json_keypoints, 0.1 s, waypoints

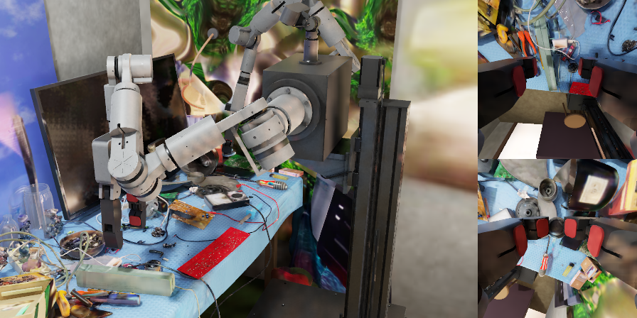R 416 -357 132, 20 14 -97, 31 -95 -7, 8. L 378 430 151, -2 1 -100, 1 -100 -1, 106. Camera -420 1593 866, 35 -87 -34, -93 -37 0
{"right": {"points": [392.1, -373.5, 248.3, 411.3, -343.7, 132.8, 419.7, -369.8, 130.7]}, "left": {"points": [380.8, 429.1, 270.6, 378.8, 367.3, 150.0, 378.0, 493.3, 151.2]}}

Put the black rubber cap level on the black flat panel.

{"right": {"points": [389.3, -389.9, 245.5, 409.9, -364.2, 129.7, 415.3, -383.6, 128.1]}, "left": {"points": [380.7, 429.0, 270.6, 378.9, 367.2, 150.0, 378.1, 493.2, 151.3]}}
